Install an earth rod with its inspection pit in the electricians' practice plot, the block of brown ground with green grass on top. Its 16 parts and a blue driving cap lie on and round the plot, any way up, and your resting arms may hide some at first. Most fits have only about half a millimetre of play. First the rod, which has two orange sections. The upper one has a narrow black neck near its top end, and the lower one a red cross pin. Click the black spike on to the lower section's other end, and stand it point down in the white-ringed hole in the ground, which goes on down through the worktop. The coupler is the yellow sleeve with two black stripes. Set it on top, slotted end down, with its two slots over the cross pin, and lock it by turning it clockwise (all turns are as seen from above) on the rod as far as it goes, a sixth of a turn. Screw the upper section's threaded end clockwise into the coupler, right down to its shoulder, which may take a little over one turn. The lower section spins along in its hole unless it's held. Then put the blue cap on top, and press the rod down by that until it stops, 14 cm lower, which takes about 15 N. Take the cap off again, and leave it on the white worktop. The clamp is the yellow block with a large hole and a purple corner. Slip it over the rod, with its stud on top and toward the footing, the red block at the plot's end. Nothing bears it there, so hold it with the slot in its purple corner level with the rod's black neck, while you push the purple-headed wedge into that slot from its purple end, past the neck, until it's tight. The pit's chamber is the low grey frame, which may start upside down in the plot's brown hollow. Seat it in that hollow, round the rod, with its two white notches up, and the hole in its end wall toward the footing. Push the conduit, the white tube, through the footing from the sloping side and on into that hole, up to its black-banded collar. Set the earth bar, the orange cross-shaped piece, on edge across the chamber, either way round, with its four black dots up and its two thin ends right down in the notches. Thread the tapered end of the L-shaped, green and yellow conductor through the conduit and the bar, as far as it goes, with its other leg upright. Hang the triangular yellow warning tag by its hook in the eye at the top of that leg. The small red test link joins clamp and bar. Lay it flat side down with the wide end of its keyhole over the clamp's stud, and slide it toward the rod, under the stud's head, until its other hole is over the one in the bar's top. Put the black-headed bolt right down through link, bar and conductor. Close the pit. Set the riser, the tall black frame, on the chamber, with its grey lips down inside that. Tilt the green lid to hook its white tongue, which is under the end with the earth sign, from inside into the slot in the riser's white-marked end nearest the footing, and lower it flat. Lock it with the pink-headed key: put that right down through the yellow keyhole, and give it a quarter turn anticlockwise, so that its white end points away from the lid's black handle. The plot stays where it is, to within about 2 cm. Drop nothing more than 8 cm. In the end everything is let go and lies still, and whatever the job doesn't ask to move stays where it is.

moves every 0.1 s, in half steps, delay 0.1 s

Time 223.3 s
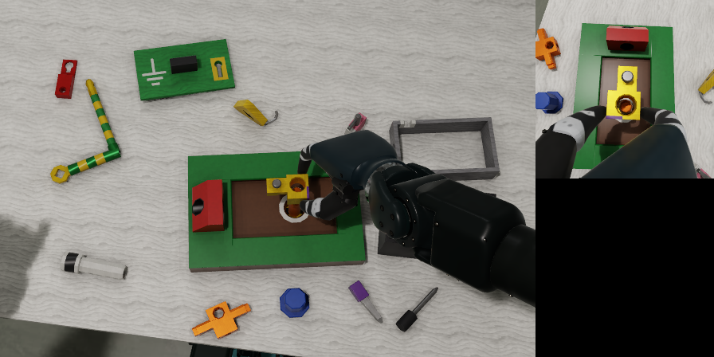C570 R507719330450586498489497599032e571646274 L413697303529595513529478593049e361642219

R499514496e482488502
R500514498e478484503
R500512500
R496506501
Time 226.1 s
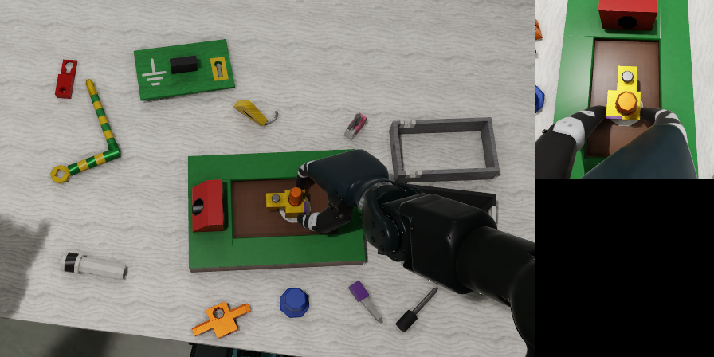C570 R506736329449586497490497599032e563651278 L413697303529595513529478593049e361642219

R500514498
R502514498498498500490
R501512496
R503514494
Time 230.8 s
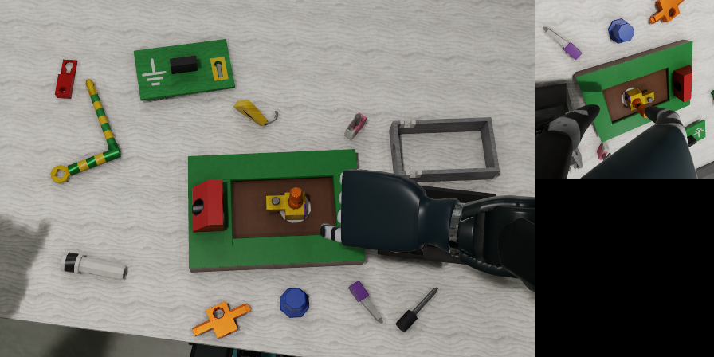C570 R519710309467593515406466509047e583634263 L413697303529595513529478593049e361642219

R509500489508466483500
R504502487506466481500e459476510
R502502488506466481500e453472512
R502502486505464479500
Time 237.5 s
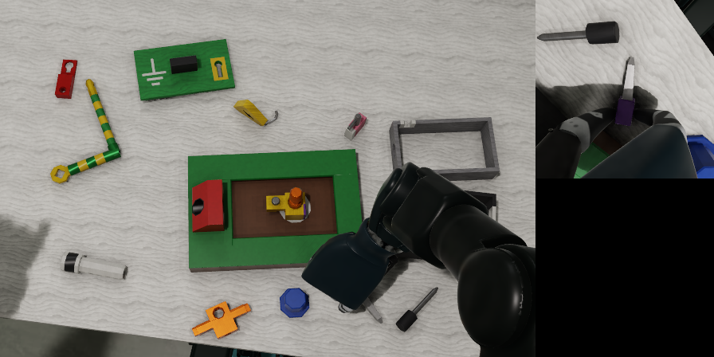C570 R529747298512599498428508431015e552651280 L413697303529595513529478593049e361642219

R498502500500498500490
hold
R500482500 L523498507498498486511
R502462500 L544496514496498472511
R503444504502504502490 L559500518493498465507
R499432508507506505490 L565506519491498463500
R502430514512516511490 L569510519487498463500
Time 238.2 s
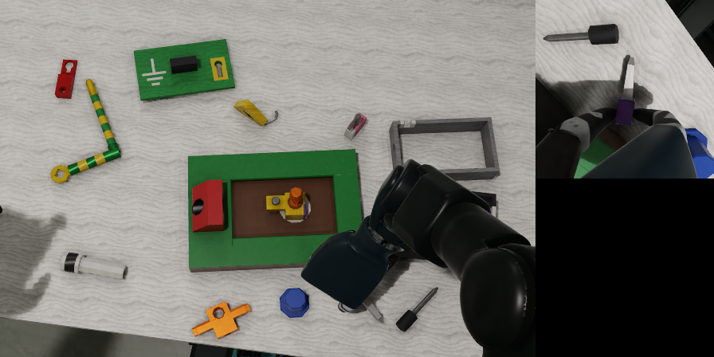C570 R528743297511599499428507431015e553648279 L421696306546588511523476595055e361644224

R502430518514524516490 L571512519485500466500
R505436520517528518490 L573514520486500468500
R507440519515530518490 L576516522484498470500
R506456513510520513490 L554514515487498480500
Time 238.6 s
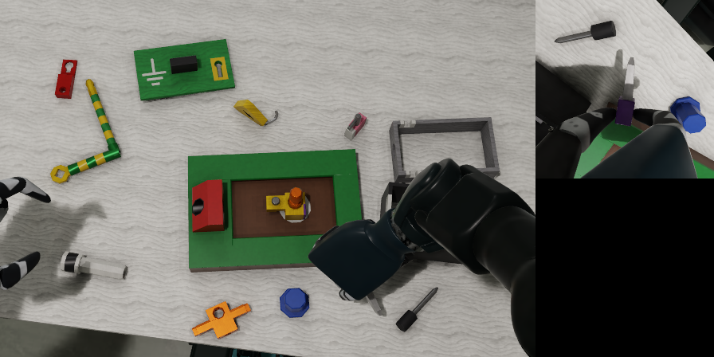C570 R528733300502600505417505444015e560639275 L434698309566575503516482597055e362649235

R506464513510518511490 L556514515488500483500
R502466512508522513490 L563514520485498482500
R501466510508520515490 L569514519485498482500
R504466512508522513490 L573514520486498486500
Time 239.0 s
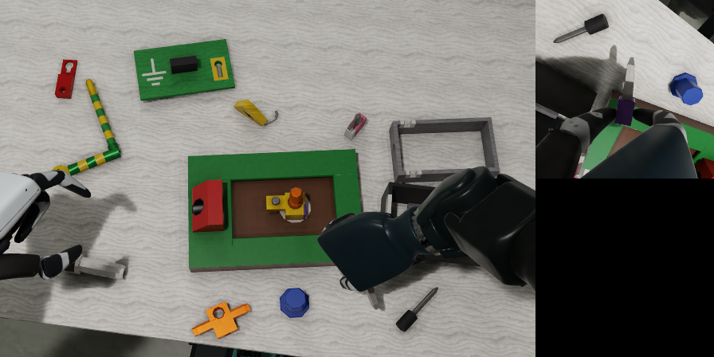C570 R527727302495599510410500456015e567635271 L445702312575567497511491599055e365655245

R504468512506524513490 L576516522486498488500
R502468512506522513490 L582514521487500490500
R502470512506522513490 L579516520489500495500
R502472512506522513490 L578516522490498501500
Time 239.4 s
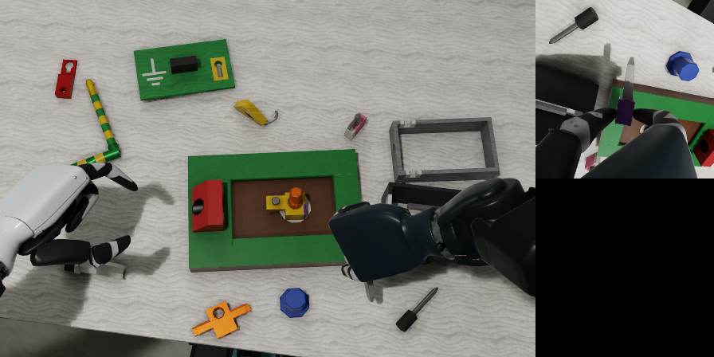C570 R527723304489598515404493471015e573632268 L458706316579561493508501600055e371661258

R502472512506524511490 L580518522490500501500
R504474512504524512490 L580518522495502509500
R499474510504522512490e538498479 L578518522500500514500e604428585
R501474510504524512490e538502479 L580516522502502518500e616424581
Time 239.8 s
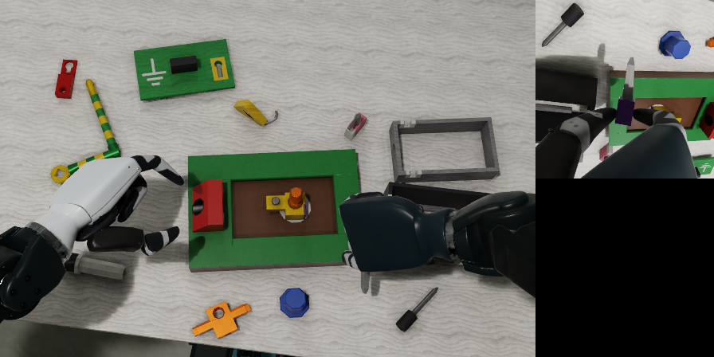C570 R527719307484597519402487487015e578631265 L471712319578562491505509599055e384658273

R501476510502526514490 L582514521507504521500
R505484509499526510490 L580516522509504525500
R503484510499524510490 L577524518509504525500e642444551
R499484510499524508490 L577526520512504527500
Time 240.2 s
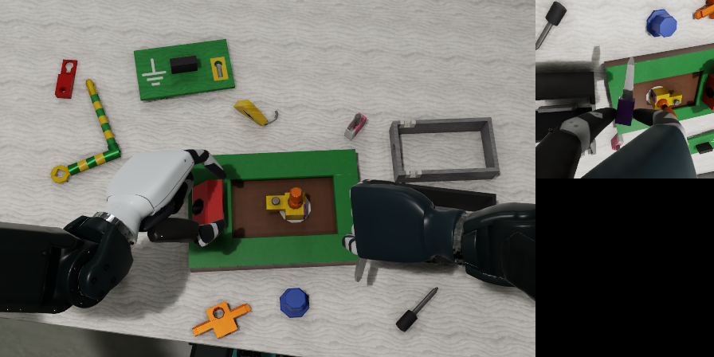C570 R526716309481595523402480504015e583631262 L484717323569572492502508600055e407647286

R500482512499526508490 L577526518516504528500
R499484510499524508490e523506489 L569524515515502524500e640474517
R500484512497528508490e523508489 L562532512515504520500
R500486516495534511490 L560540512515502520500
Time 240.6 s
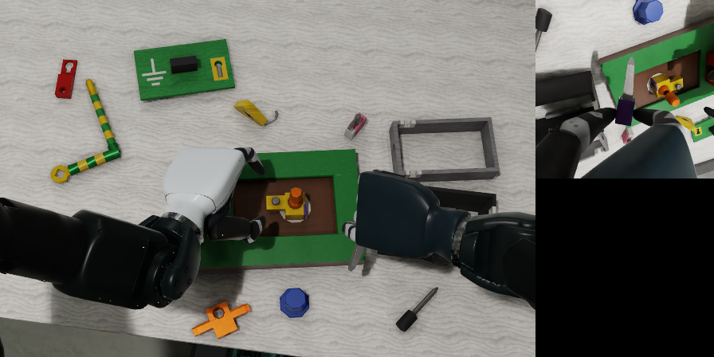C570 R526713312481595525406475522015e585632261 L496723327556583499502501600055e433642292

R502494516491536507490 L545552508510500513500e601522502
R500496514489536506490 L536558499505504505500
R494496517488534504490 L518538498
R492500517488532502490 L502520500
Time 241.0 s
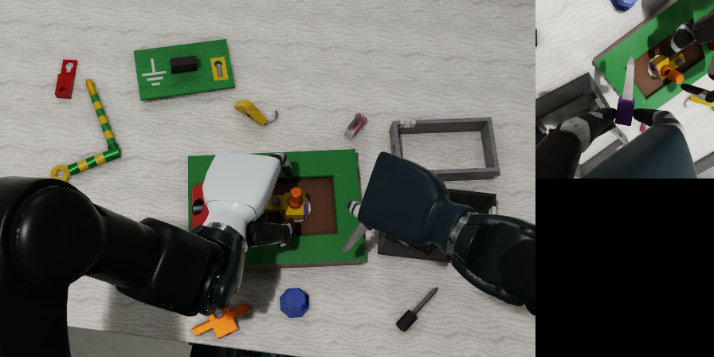C570 R527713316482596523417473550015e586632260 L504732328550587503503495600055e449645292

R490506517488532502490 L500504500e535482491
R491508519486532500490e482508517 Le543476488
R492512517484530500490 L504494503
R492514519484530502490 L504494503
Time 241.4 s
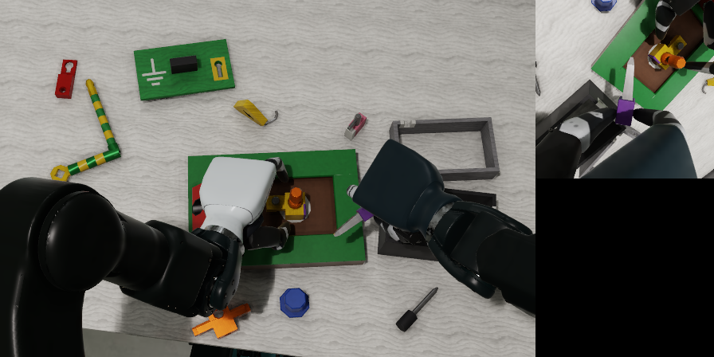C570 R526714319486598516432479570015e582633263 L503734328550587502502496600055e453645292

R496520519482532500490
R494522519482532500490 Le521488493
R491524519482530500490 Le521488493
R492528519482530502490
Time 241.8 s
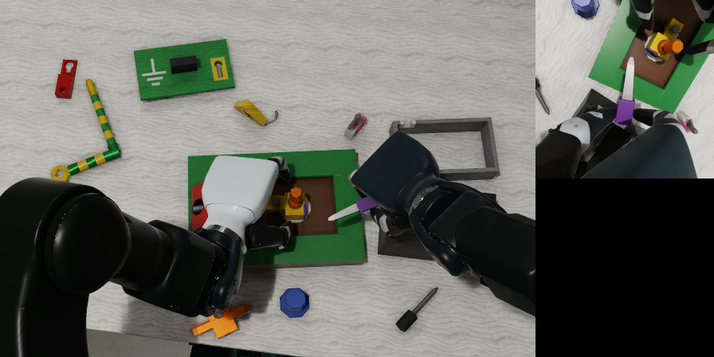C570 R527718323488599505451490587015e578636267 L504734328550587503502496600055e455644291

R494532519482532502490
R494536517480532503490e457516526
R492536513480528503490e455514524
R492532513484522502490
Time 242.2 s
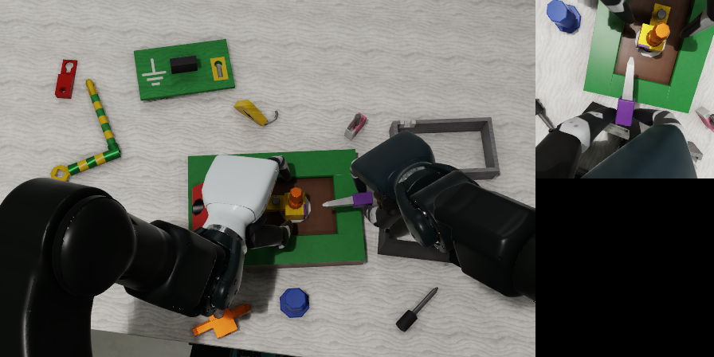C570 R527725326485599493473502596015e572639271 L504733328550587503502495600055e456643291

R491518509492512501490
R491516505
R490514503e471494508
R488514504e467492507
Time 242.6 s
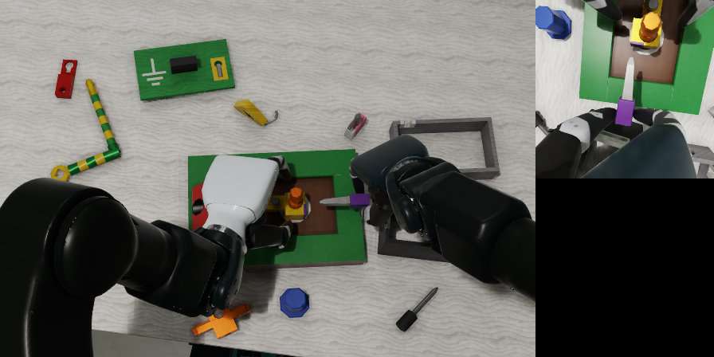C570 R526730327483598488482509598015e568642274 L504733328550587503502495600055e456643291

R489510506
R483502510
R485504508
R489508508
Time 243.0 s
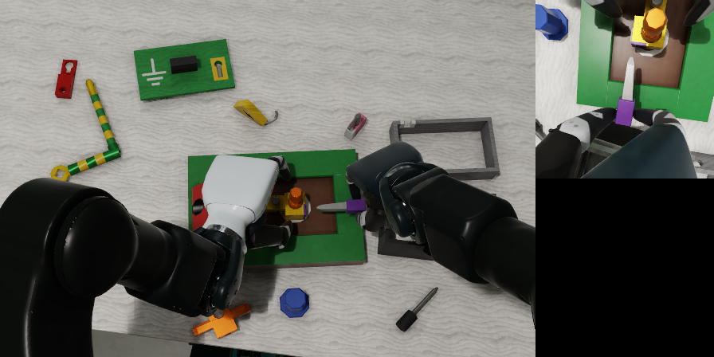C570 R525734327484598488482510598015e564643275 L504733328550587503502495600055e456643291

R491506505e480496505
R493500505e482492502
R495494505
R491488509
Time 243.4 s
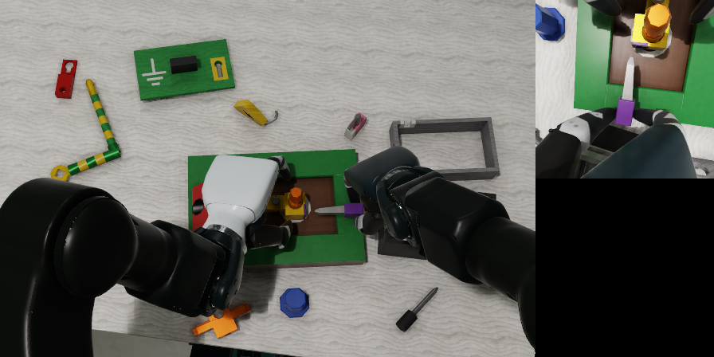C570 R525736326484598487482510598015e562643276 L504733328550587503502495600056e456643291

R493490509
R493490507
R497492504
R496496503
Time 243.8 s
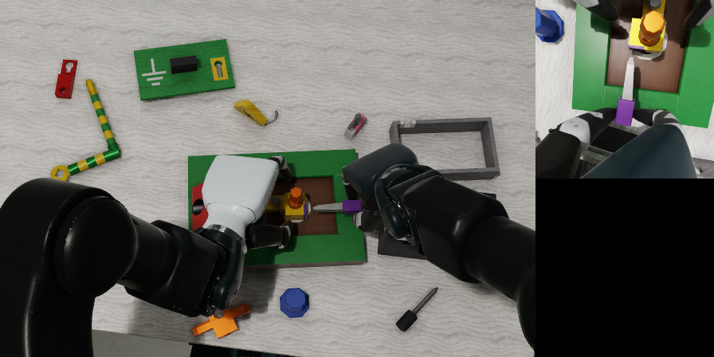C570 R524735327484598488482509598015e562643276 L504733328550587503502495600056e456643291

hold
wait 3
L504508499498502500500
L506516499
L506520499496502503500
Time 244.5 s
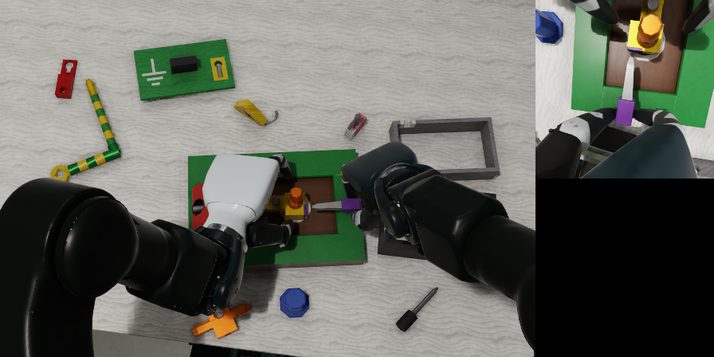C570 R524735327484598488481508598015e562642276 L504733329550586503502495600056e457644291

L505524495
L506522497
L503522496
L501520496
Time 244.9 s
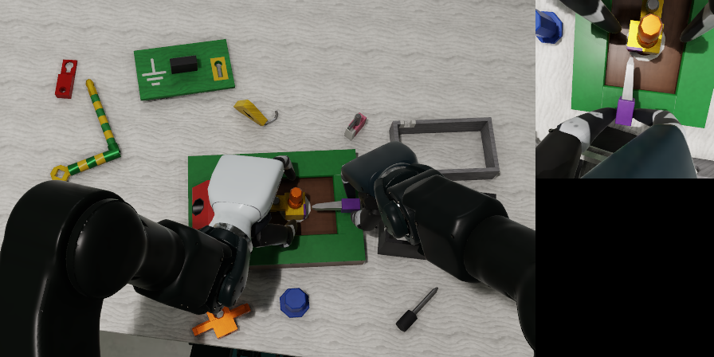C570 R524735327484598488481508598015e562642276 L505736329550587502502496600056e458646291

L503518496
L504512497
L502508498
L500504498
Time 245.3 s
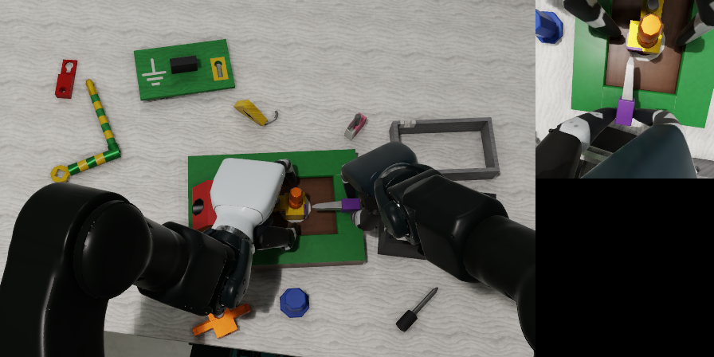C570 R524735327484598488481508598015e562642276 L506739329549587502502496600056e459648291

L500504498
L499504496
L499504496
hold
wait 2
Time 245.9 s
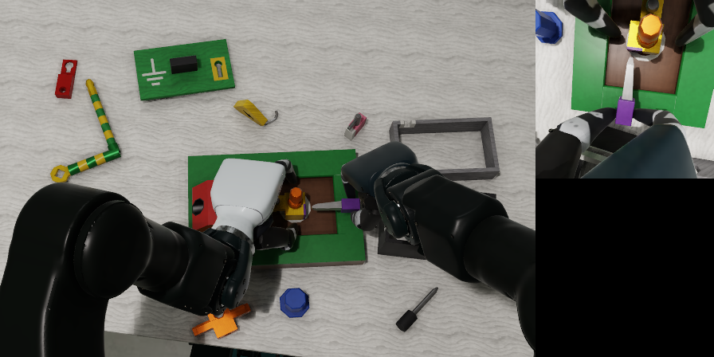C570 R524735327484598488481508598015e562643276 L506739329549587502503496600056e459648291

L500500500500500500460
L500500500500500500460
L500500500500500500464
L496500503500498500474
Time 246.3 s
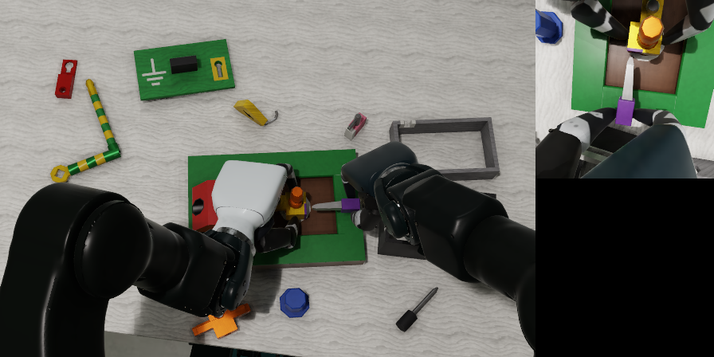C570 R524735327484598488481508598015e562643276 L506739328550587501504497600032e459648291

L496500503500498500474
L498500502500500500474
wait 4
L500488500
L500476498500498500490
L499470496500496500490
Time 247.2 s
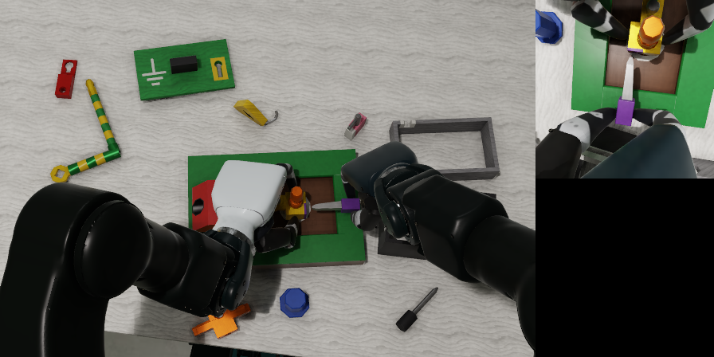C570 R524735327484598488481508598015e562643276 L506739328550587501503497600032e459648291

L502462498
L502462498500496500490
L502462498
L502472498
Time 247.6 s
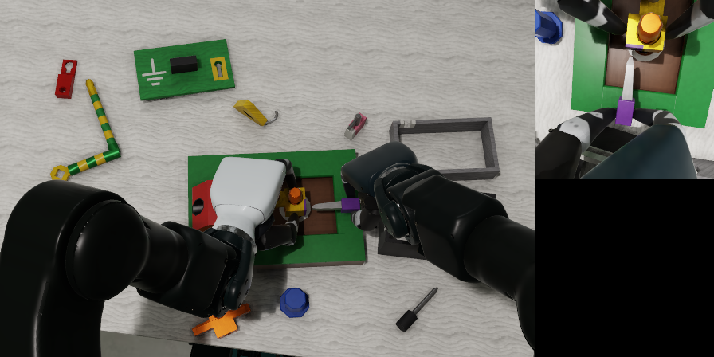C570 R524735327484598488481508598015e562643276 L506733328549587502501497600032e459643290

L502484498
L502494498
L502496498
L500496498
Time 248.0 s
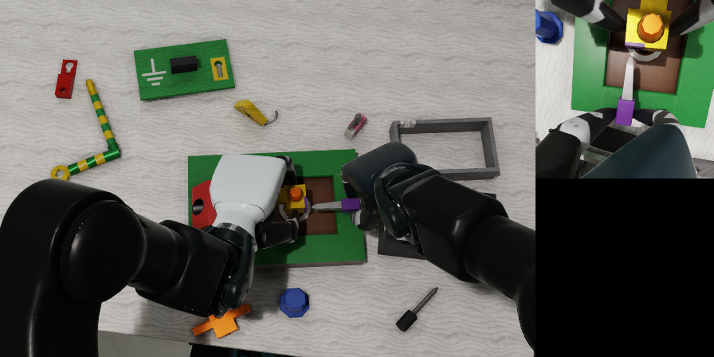C570 R524735327484598488481508598015e562643276 L506731328549587503501496600032e458641289

L501496496
hold
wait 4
R500498502496498503491
R500496502494498503491
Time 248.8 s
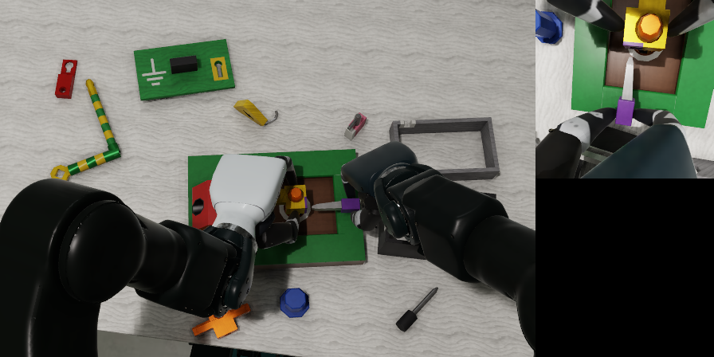C570 R524735327483598488481508598015e562643276 L506731328549587503500497600032e458640289

R503494506493498505491
R501492504491496507491
R503496504495498505491
R506500501
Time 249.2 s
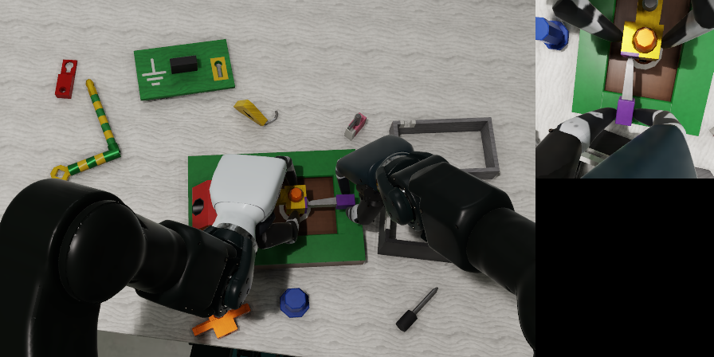C570 R522733328480597484478511597015e562643276 L506731328549587503500497600032e458640289

R506502497
R504502497
R504502497
R504500497
R504500499
hold
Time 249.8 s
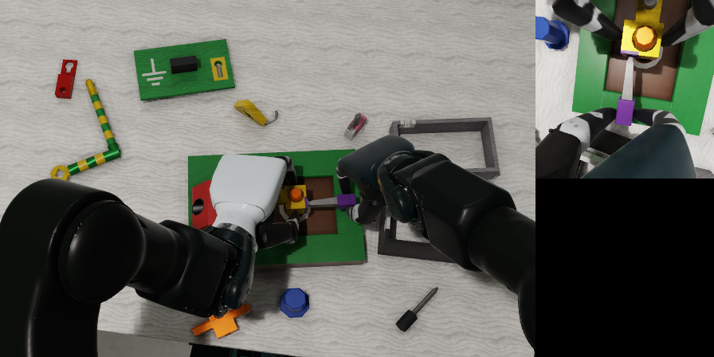C570 R522733328480596483478512597015e562643276 L506731328549587503500497600032e458640289

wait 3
R500500498500502498491
hold
R496500499
R492500499
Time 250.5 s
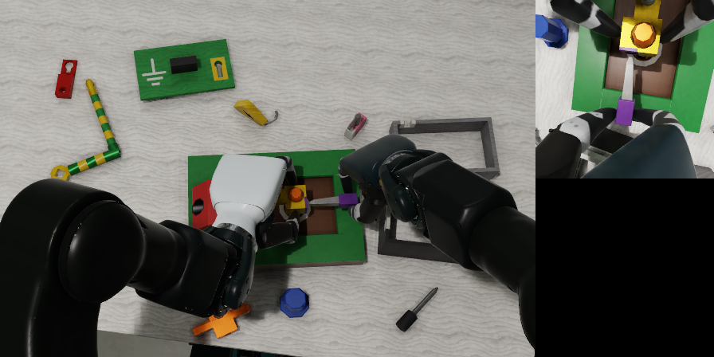C570 R523733328480597484478512597015e562643276 L506731328549587503500497600032e458640289

R490500499
R488500500
R484500498
R481500496
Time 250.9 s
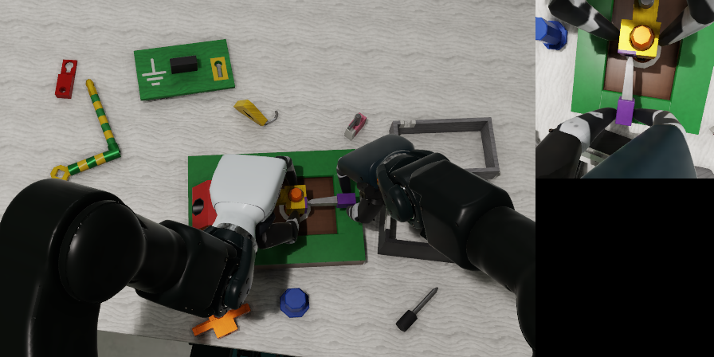C570 R522733328480597484479512597015e562644276 L506731328549587503500497600032e458640289

R484500498
R484500498
R482498498
R480498499
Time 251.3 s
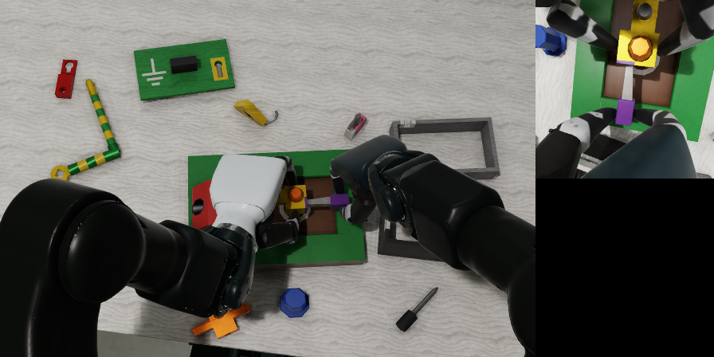C570 R520733328480597483479512597015e560644277 L506731328549587503500497600032e458640289

R480496499
R476496499
R474498500
R469498498
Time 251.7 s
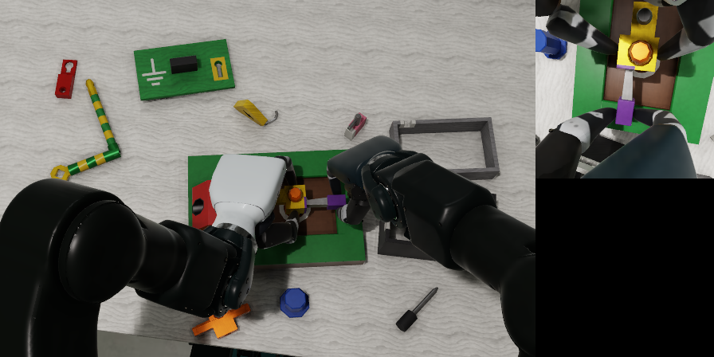C570 R519733328482597483480513597015e559643277 L506731328549587503500497600032e458640289

R500500500500500500491
hold
hold
R494498501
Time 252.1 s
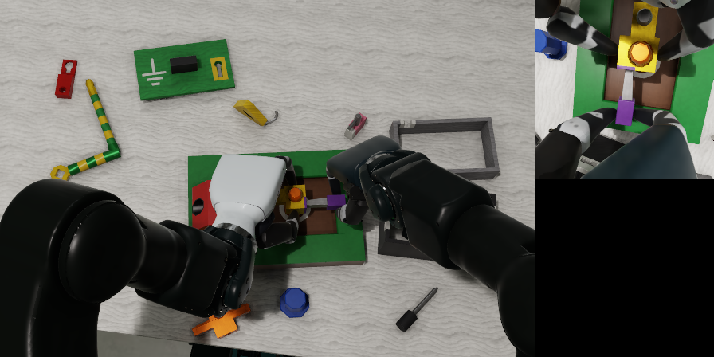C570 R519733328482597483481514597015e558643277 L506731328549587503500497600032e458640289

R488498500
R484498498500498502491
R486498498
R486500498 L500502502
R483502496 L500502500e514498496
R483502496 L498504500e514498496
R482502498
R482502498
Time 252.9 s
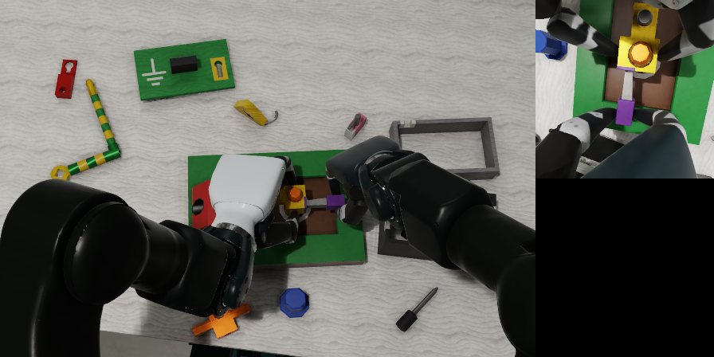C570 R519733328482597483481514597015e558643277 L506731328549587502500497600032e459640289

R482502498 L500504500
R480502499
R480502499 L500504500
R480502499 L500504500
